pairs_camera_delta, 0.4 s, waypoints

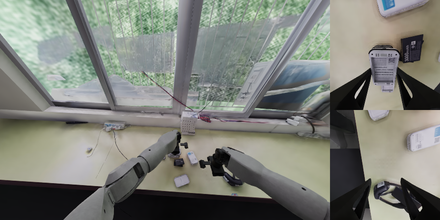R 325 409 718, 0 77 64, 0 -64 77, 71. L 82 350 894, 2 77 63, -3 63 -77, 59. Base. Camera 905, 0 -77 -64

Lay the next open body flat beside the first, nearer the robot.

R: position x=+0 y=+0 z=+0 rotation rx=-0.1 ry=+0.0 rz=+0.0 grip=+1 | L: position x=-117 y=+61 z=-74 rotation rx=+0.1 ry=+0.7 rz=+1.2 grip=-11 | base forward=+0 left=+0 turn_left=+0.0
